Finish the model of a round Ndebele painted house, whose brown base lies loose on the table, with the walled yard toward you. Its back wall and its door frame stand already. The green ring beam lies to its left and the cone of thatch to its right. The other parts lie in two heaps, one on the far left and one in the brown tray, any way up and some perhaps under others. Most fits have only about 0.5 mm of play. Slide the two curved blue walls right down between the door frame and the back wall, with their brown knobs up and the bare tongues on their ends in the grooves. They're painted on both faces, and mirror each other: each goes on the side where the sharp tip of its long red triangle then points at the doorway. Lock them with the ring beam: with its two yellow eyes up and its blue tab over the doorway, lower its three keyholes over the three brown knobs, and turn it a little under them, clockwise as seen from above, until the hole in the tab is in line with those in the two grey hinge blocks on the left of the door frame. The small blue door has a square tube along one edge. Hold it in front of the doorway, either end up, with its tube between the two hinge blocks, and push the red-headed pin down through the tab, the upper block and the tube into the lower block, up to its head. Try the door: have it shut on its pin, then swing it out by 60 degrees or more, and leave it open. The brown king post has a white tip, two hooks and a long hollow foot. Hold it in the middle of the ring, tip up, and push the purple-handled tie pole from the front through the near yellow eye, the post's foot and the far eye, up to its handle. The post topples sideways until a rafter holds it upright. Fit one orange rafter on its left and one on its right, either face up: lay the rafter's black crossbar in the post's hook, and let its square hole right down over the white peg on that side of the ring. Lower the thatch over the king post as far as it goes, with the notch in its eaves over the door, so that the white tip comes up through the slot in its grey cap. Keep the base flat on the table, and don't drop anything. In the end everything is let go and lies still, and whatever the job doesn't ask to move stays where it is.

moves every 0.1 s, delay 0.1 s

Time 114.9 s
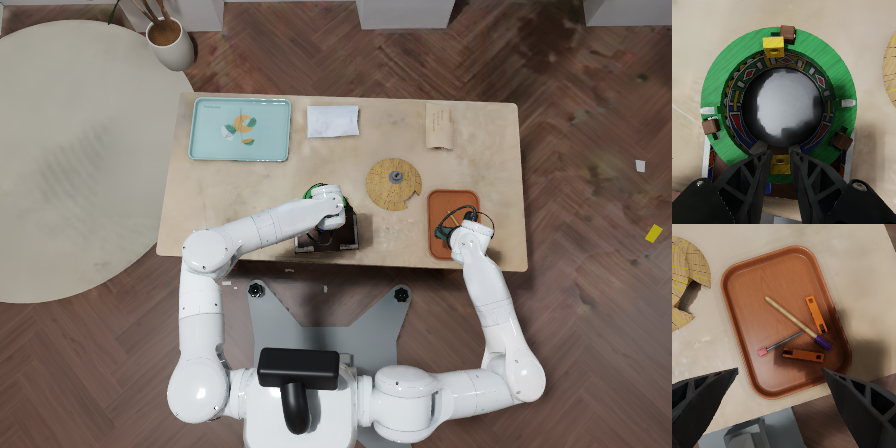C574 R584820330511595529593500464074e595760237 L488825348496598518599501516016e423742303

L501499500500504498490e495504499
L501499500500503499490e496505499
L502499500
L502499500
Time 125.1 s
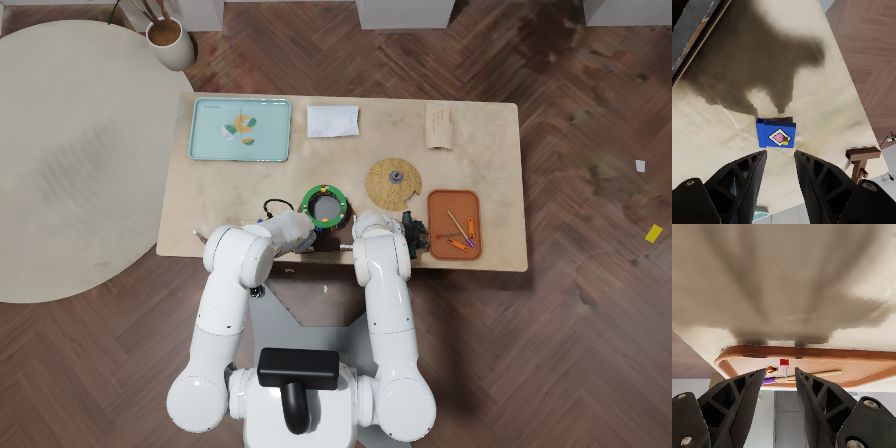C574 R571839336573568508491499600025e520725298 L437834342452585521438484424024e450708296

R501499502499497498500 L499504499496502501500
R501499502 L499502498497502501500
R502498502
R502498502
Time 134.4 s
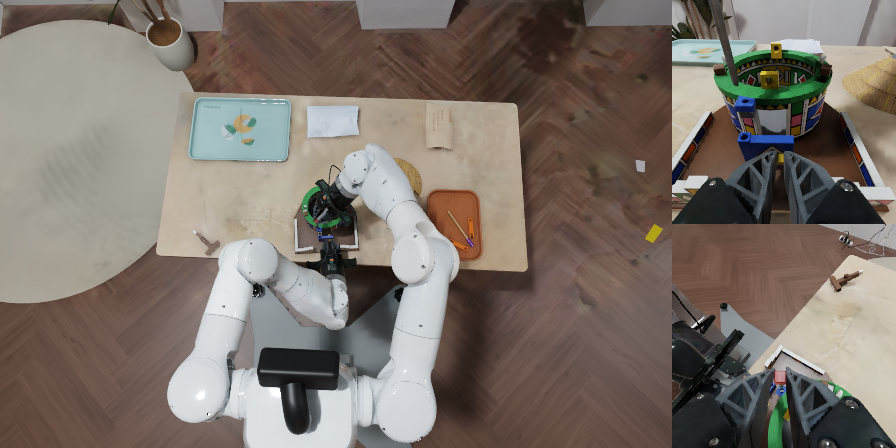C574 R482803340446577465445500584009e542719296 L490837334494550586600500506005e446746301

L501498503
L501498503
L501498503
L501499502
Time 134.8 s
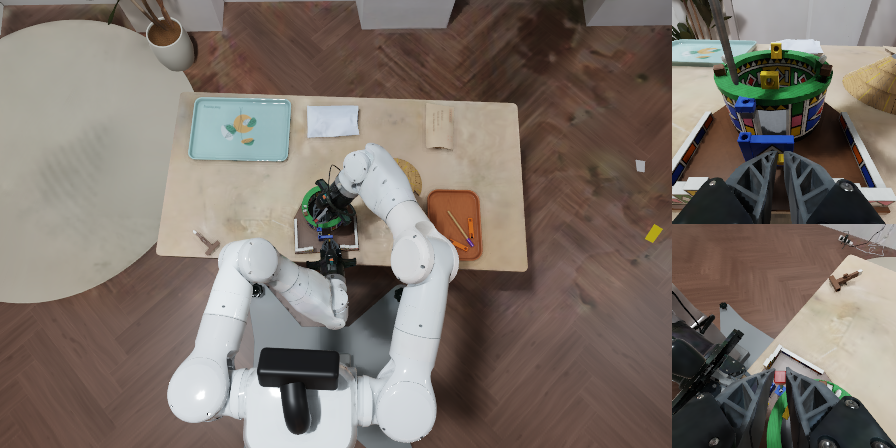C574 R482803340446577465445500584009e542719296 L490836334494550586600500506005e446746301

hold
hold
hold
L500499503
L499498506
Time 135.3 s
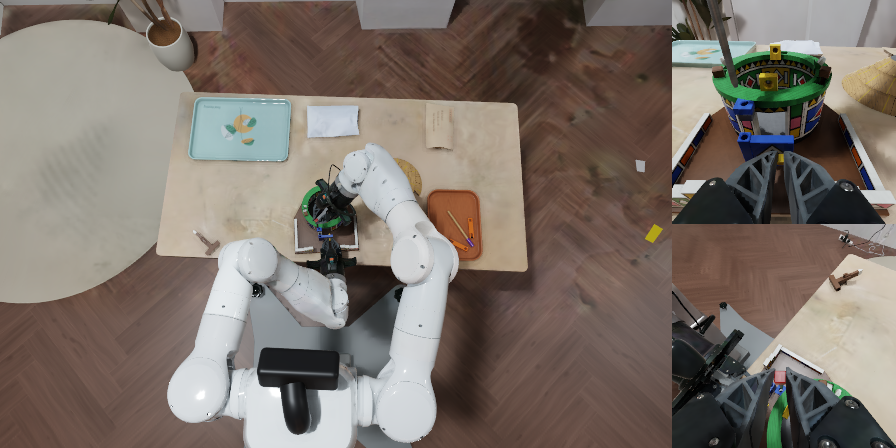C574 R482803340447577465445500584009e542719296 L490836335495550587600500506005e445746301

L499498505
L499499505
L499499506
L498499507
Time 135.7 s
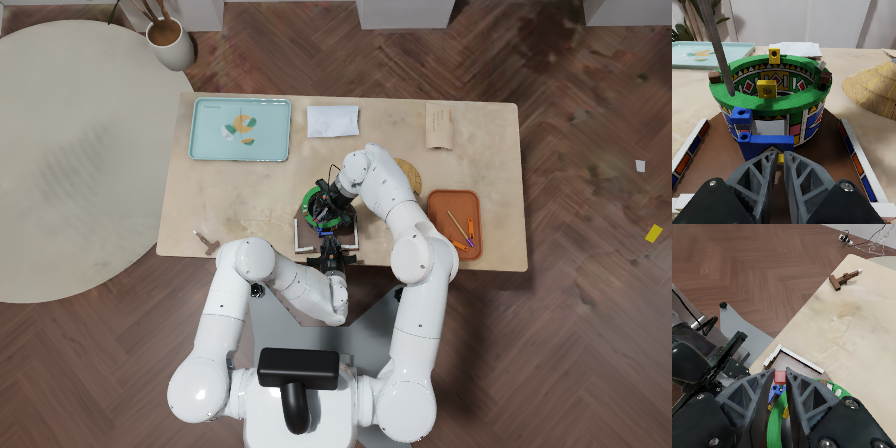C574 R482803340447577465445500584009e542719296 L490836337495550587600500506005e444746301

L499499506
L499500505
L500500502
hold
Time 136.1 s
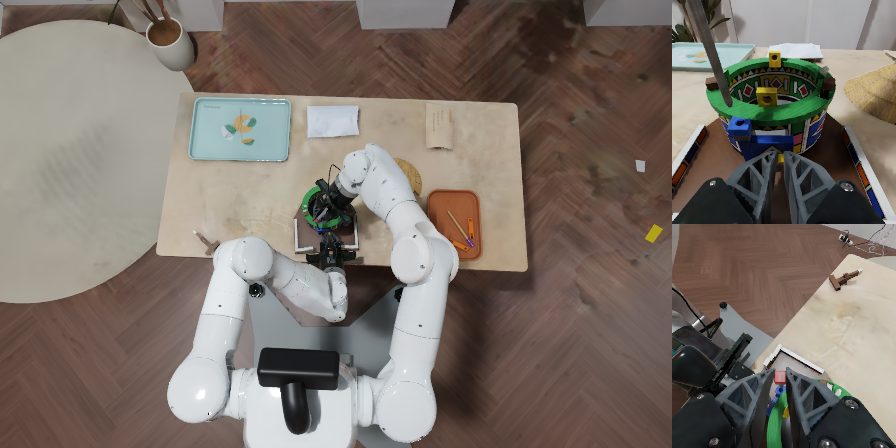C574 R482803340447577465445500584009e542719296 L490835339495549587600500506005e443745301

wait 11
R501502500
R501504500
R501506500499500499491
R501507501
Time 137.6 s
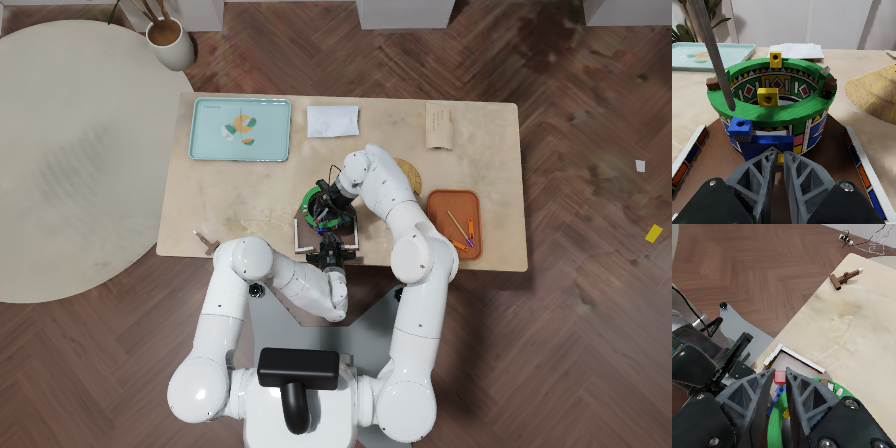C574 R482804340447577464445501584009e542720297 L490835339495550587600500506005e443745301

R501505501
R501504500
R500503500
R500502500
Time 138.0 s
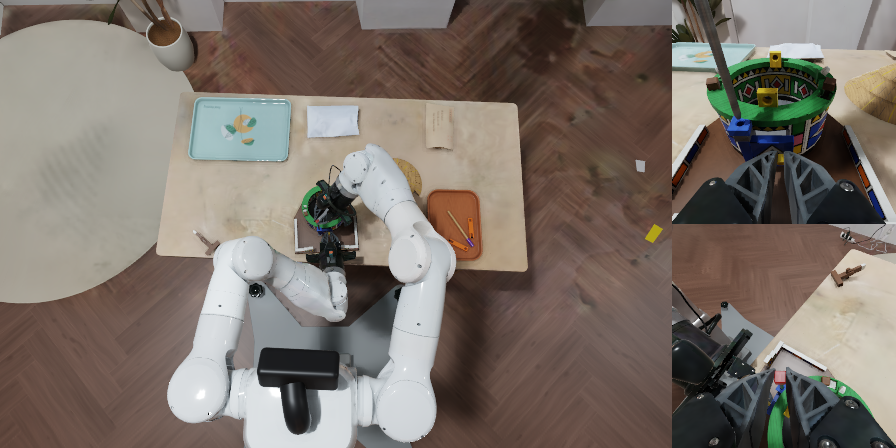C574 R483806340447577464445501584009e541721297 L490835339495550587600500506005e443745301

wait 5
R500502500
R500502500
R500503500
R500503500
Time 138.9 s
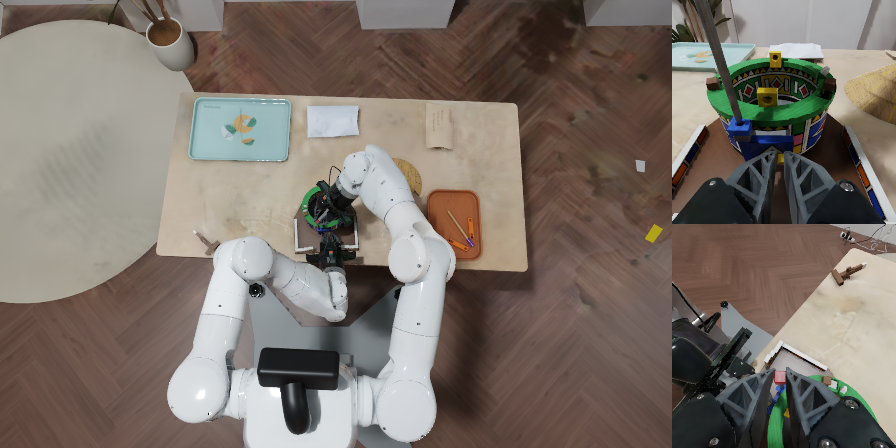C574 R483807340447577464445501584009e541722297 L490835339495550587600500506005e443745301

R500504500
R500504500
R500505500
R500506500
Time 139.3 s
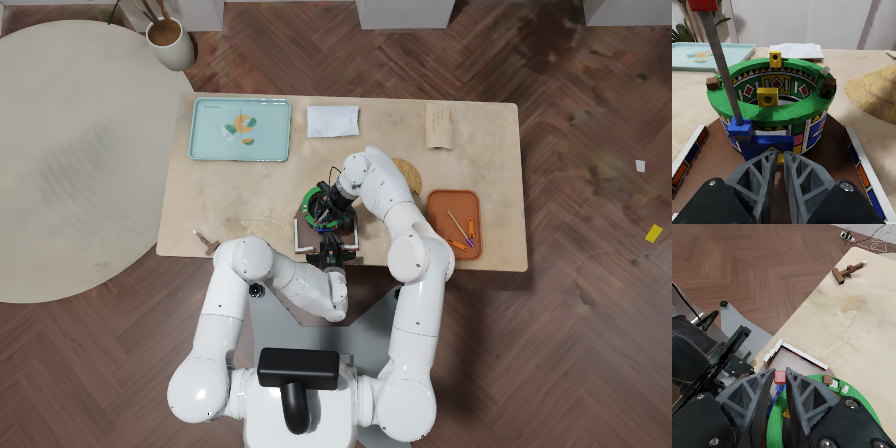C574 R483808340447577464445501584009e541722297 L490835339495550587600500506005e443745301

R499507500
R499507500
R500507500
R500507500
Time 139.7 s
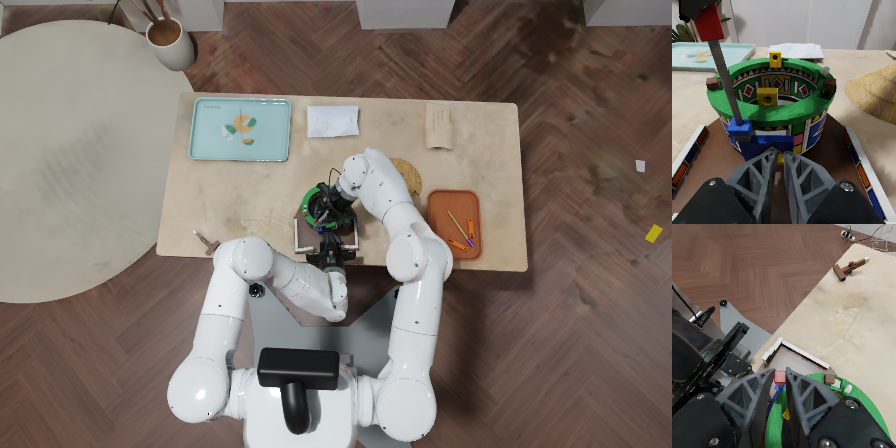C574 R483811340447577464445501584009e540724298 L490835339495550587600500506005e443745301

R500504500
hold
hold
hold
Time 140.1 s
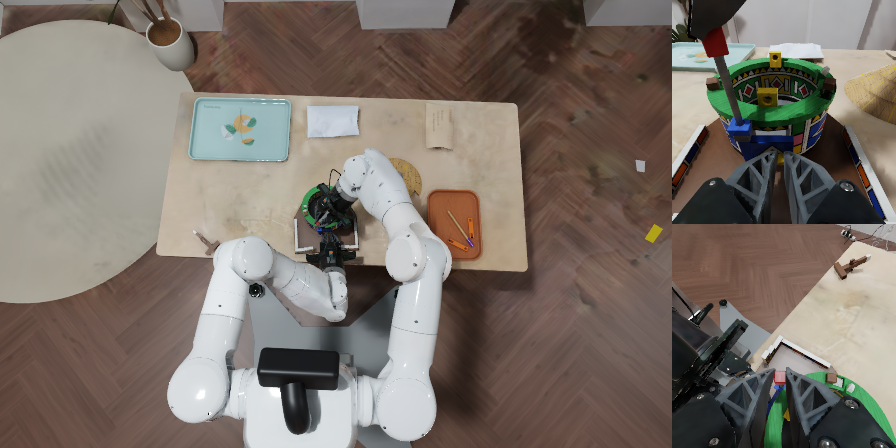C574 R483812340447577464445501584009e540725298 L490835339495550587600500506005e443745301

R500504500
R500508500
R500514499
R500517499
R500512500
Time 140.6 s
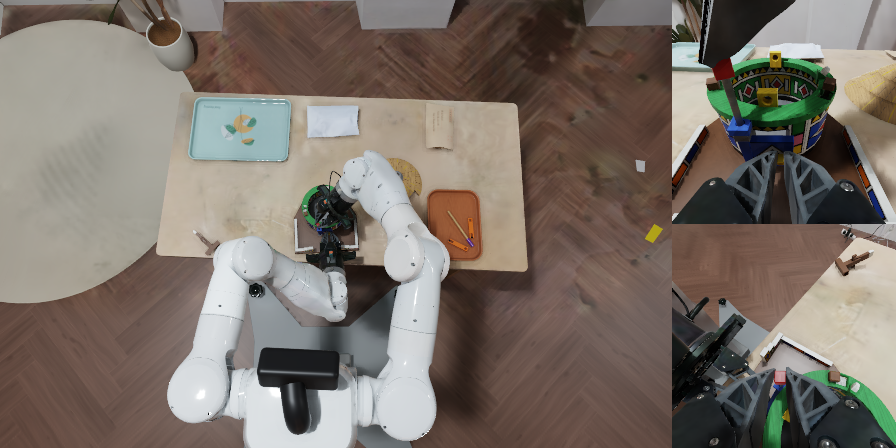C574 R483816340447577464445501584009e539727298 L490835339495550587600500506005e443745301

R500510500
R500510500
R500510500
R500507500
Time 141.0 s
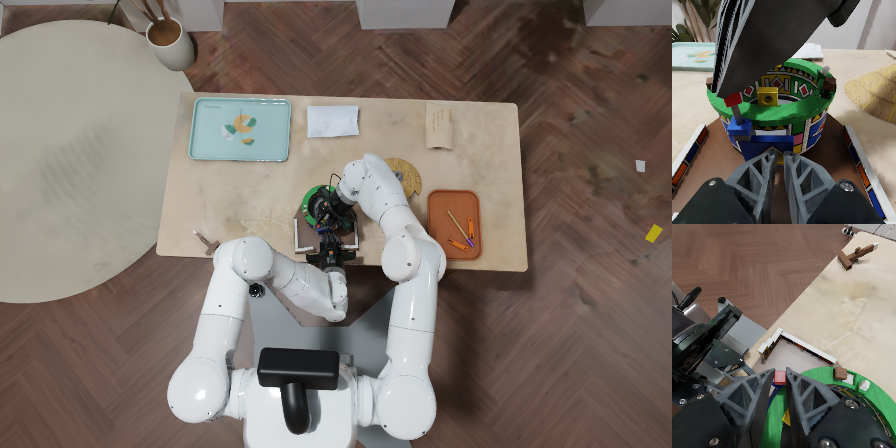C574 R483820340447577464445501583009e538731298 L490835339495550587600500506005e443746301

R500507500
R500508500
R500507500
R500506500
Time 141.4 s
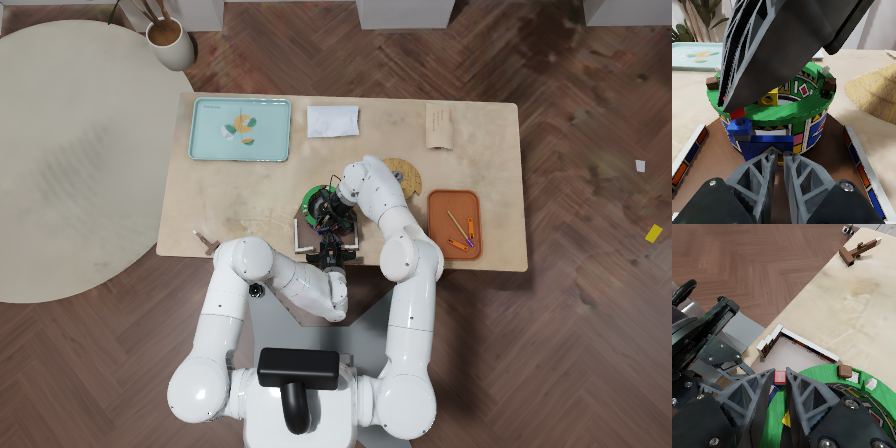C574 R483823340447577464445501584009e537733298 L490835339495550587600500506005e443746301

R500506500
R500504500
hold
hold
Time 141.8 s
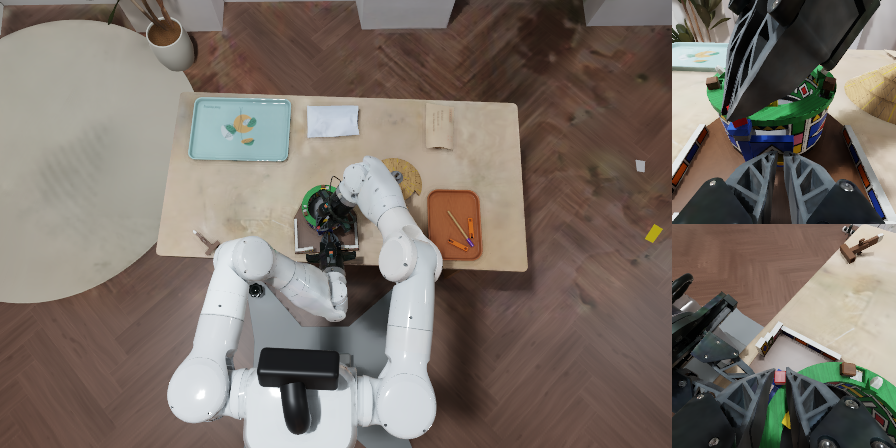C574 R483825340447577464445501584009e537734298 L490835339495550587600500506005e443746301

hold
R500501500500501500514 L500500501500499500505
hold
R500500500500500500496
R501499500499500500490
R500499500500500500495
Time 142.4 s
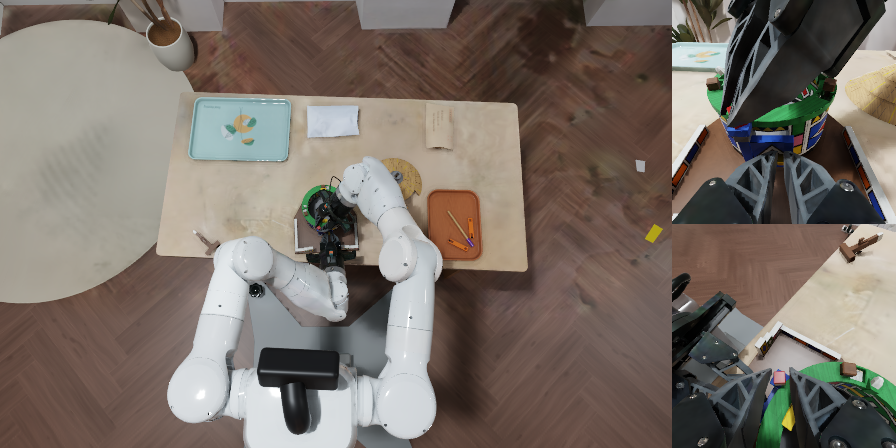C574 R483825340447577464445502584010e537734298 L490835339494550587600500507005e443746301

hold
hold
hold
hold
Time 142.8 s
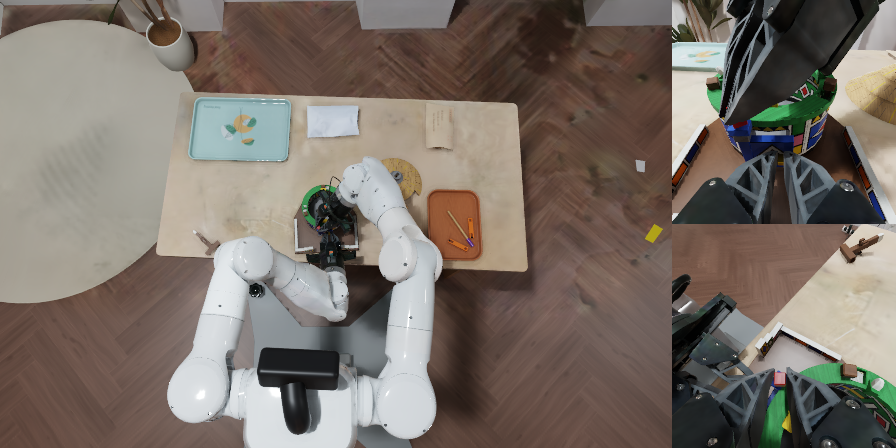C574 R482825340447577464445501584010e537734298 L490835340494550587600500507005e443746301

L500500500
R501499501500500500505 L499500499500503500500
R501499501500500500506 L499500498500506500500
R503495502500500500506 L498500498500510500500
R505492503 L498500497500513500500
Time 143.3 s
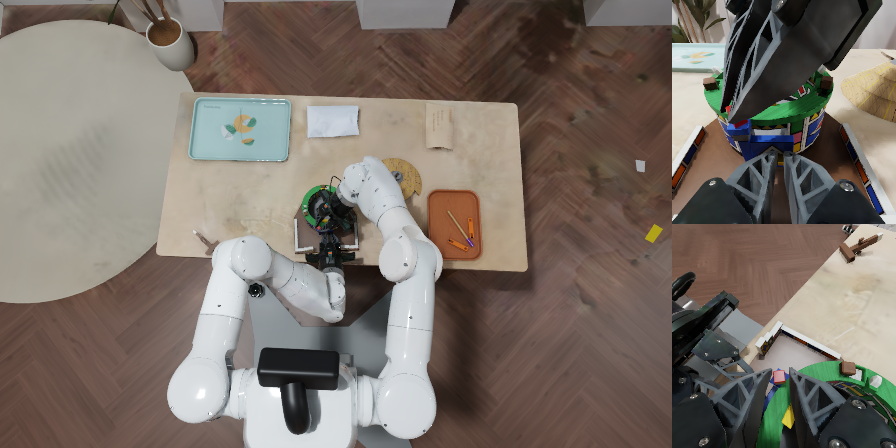C574 R483824340447577464445502584016e537734298 L490836339501550587600500499005e440745302

R508488506 L498499496500515500500
R510486507 L497499496500515500500e470499502
R513485508 L497499497500515500500e466501501
R514485507 L497500496499514499500
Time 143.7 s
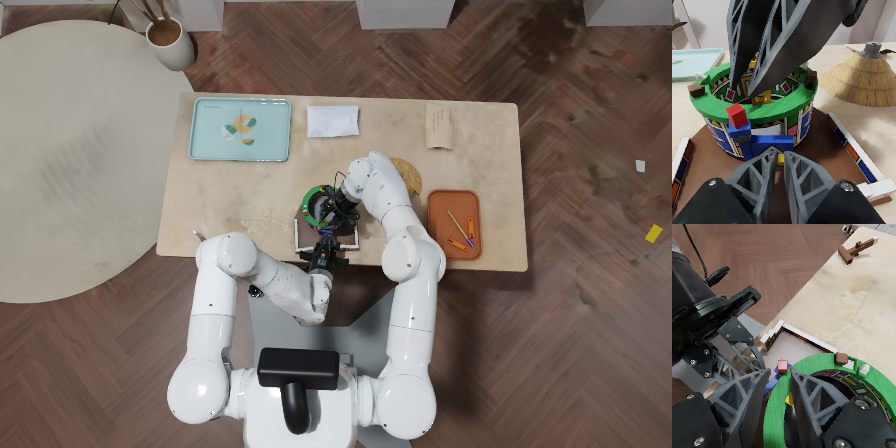C574 R487820342448577464445502584018e539732298 L490835337517549585598501480005e433743303

R515486506 L496500497500514500500
R515488505 L496499497500514500500e470497498
R516489505 L496499497500514500500e467498496
R516489504 L496499497500514499500
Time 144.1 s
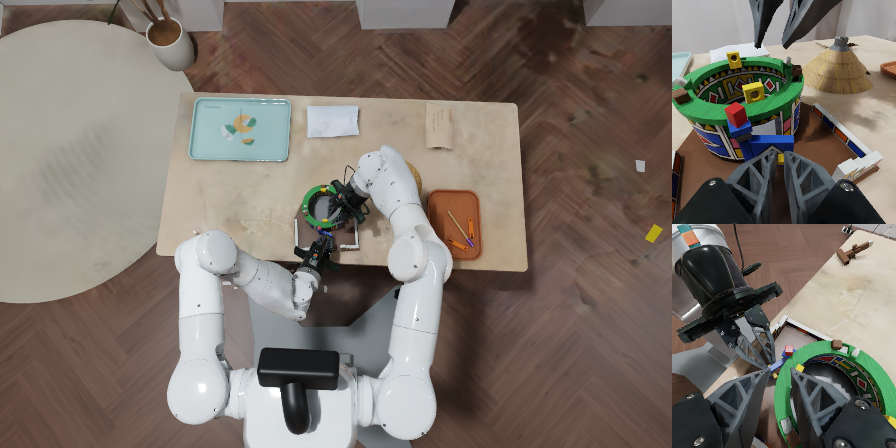C574 R494814344448577464445502584018e542730298 L489836336537550579590501457005e421740302

R514490504 L495499497500514500500
R512491503 L495498498500514500500
R508494502 L495498498500514500500e477491495
R505496502 L495499498500514500500e477492494
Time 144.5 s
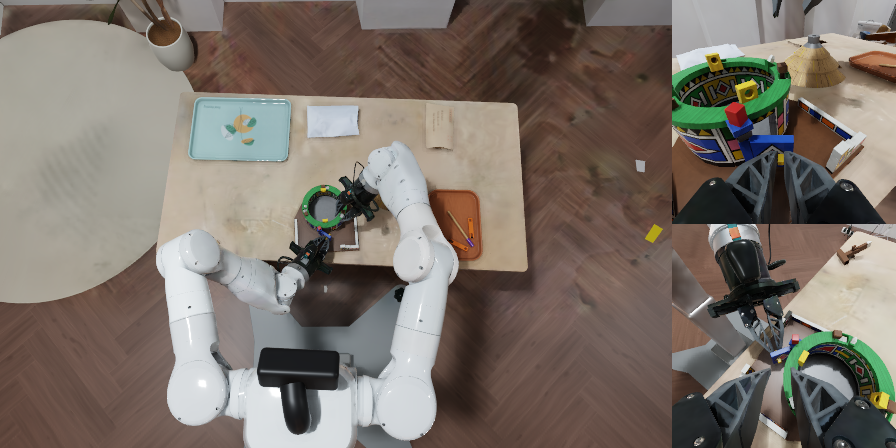C574 R499811345447577464445502584018e544729297 L488836335553550569579501439005e413737301

R502497501 L495499498500514499500
L495499499500515500500
L495499499500515500500
L495498499501514500500
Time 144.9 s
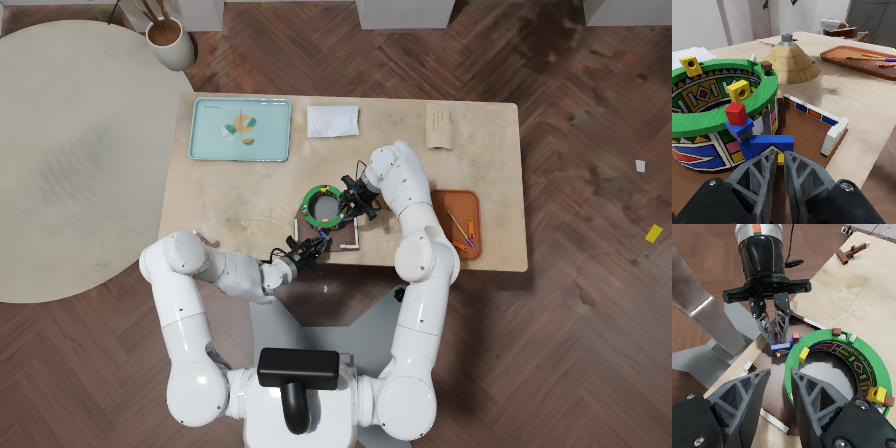C574 R500811346447577464445502584018e545729297 L487836334565550557566500425005e407734300

L494498499501514500500
L494498499500514500500
L495499500500514500500
L495499500500514500500e489500495
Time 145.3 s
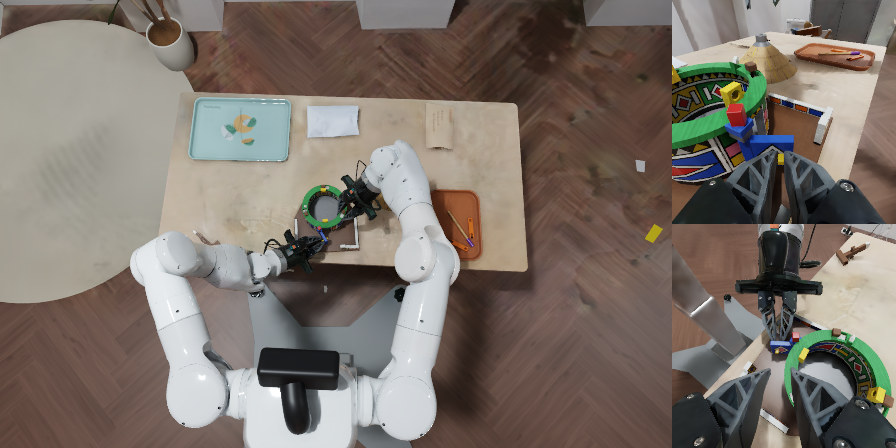C574 R500811346447577464445502584018e545729297 L485835333575550543549500413005e404731298

L494499500500514499500e490501496
L495499501500514499500
L494500501501514500500
L494499501501514500500
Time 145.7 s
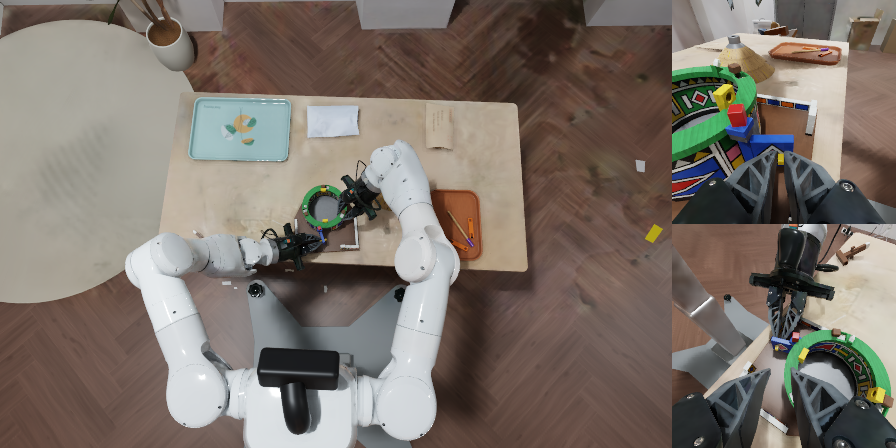C574 R500811346447577464445502584018e545729297 L483835333584550523526500404005e402731298

L495500501500513500500
L496500502500513500500
L497500501500509500500
L498500501501506500500e497506499
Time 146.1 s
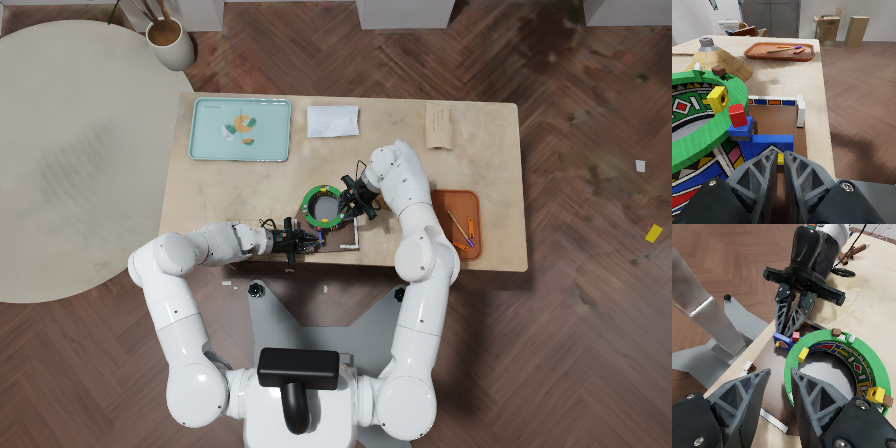C574 R500811346447577464445502584018e545729297 L481835333586550508509500400005e402732298

Le496505498
hold
hold
hold
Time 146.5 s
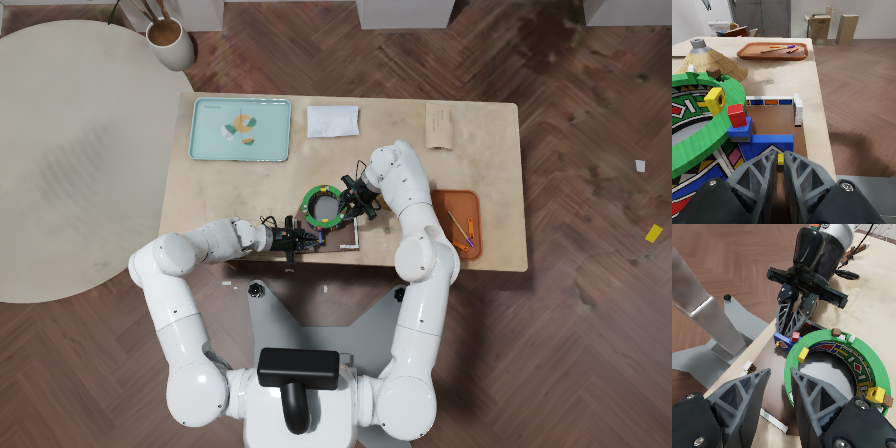C574 R500811346447577464445502584018e545729297 L482835333586550506506501400005e402733298

hold
hold
hold
hold
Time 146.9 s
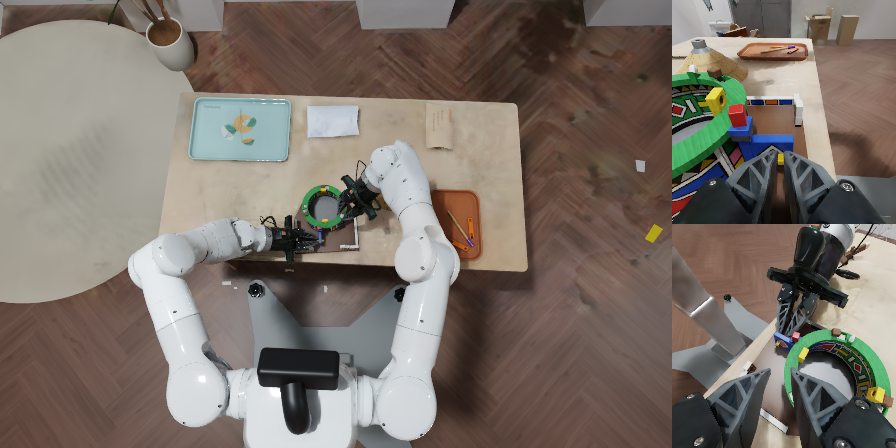C574 R500811346447577464445502584018e545729297 L481835333586550506506501400005e402734298

hold
hold
hold
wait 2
R504502499500502500500 L500500500500500500514
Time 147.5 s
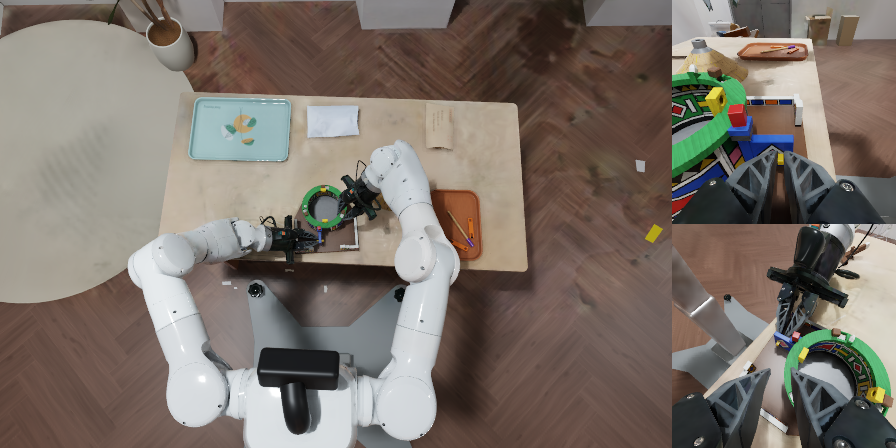C574 R500811346447577464445502584018e546728297 L481835333587550506506501400005e402734298

R508503499500504500500
R519505497499508498500
R525507495499511498500 L499500500500500500494
R532508493499513498500 L496498500
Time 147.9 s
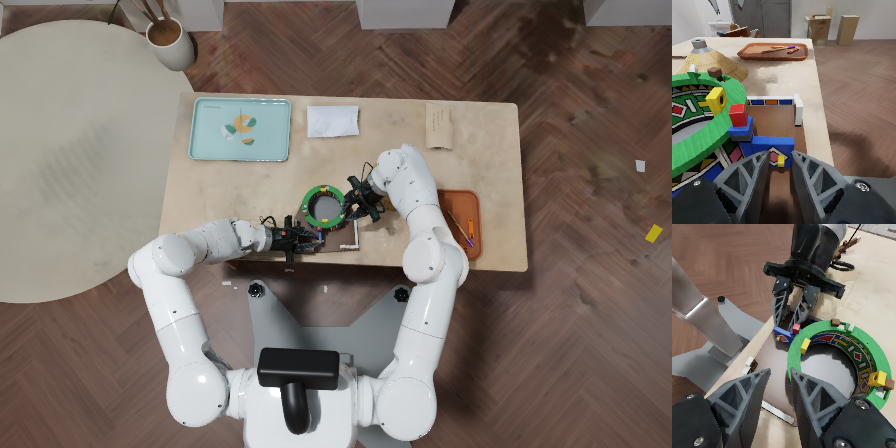C574 R504812346445577469453501588018e550726295 L481835333587550506506501400017e401733297

R535510492499514497500 L492496499
R525507494499510498500 L493496500
R524507493499510498500 L487496500500501501505
R529508494499513498500 L481494499501502503505
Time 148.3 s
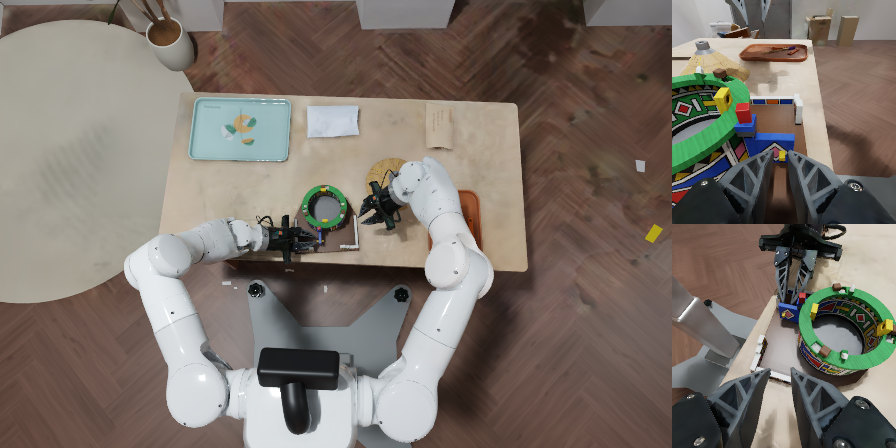C574 R516815344442579480471503596018e562721290 L478833332587550505505501400014e399732297

R527507494499510498500 L483495501501501503500
R526507494499510498500e522499486 L479496501501503505500
R530508494499513498500e527499482 L470498500502505509500
R524506495500511500500 L475498502503503507500
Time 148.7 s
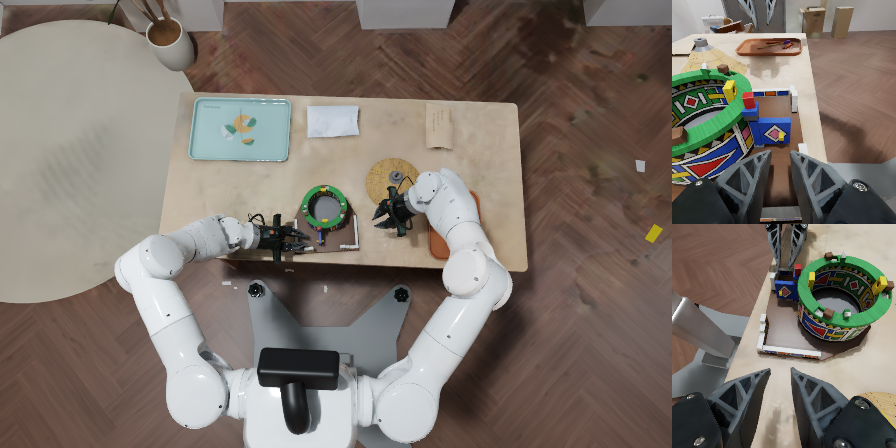C574 R529818342441580490489505599018e570719285 L468832333582556502500503400016e396727295

R522506494500510499500 L474499502503504508500e490490493
R528508494499512498500 L467501501503507511500e490489492
R526508494499510498500 L473498505503505509500
R525508494499511498500 L472498505504505509500
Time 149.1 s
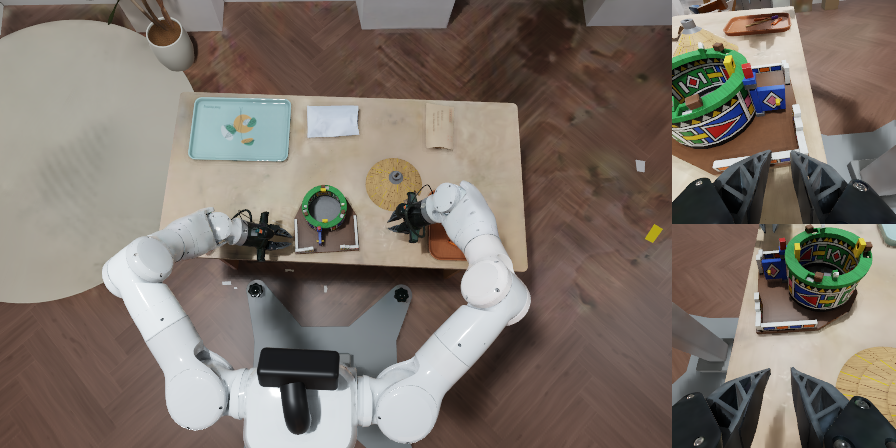C574 R538820340442581498502505600018e577719279 L459832333576565499493507400016e394723293

R529508494499513498500 L466500503504507512500
R526508494499511499500 L472500503503505510500
R525507494500511499505e516504483 L472500504503505510500
R529508494500513498505 L466501502504507512500
